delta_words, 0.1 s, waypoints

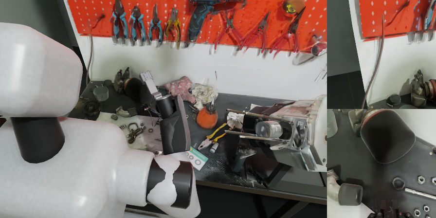R -74 702 696, -32 67 67, 90 -1 44, 8. L -457 556 725, 40 27 88, 91 2 -42, 70. Camera 769, 0 72 69, 100 0 0

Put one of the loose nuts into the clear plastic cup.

R left 65 up 7 away 7 ccw 2 tipleft 1 close 8
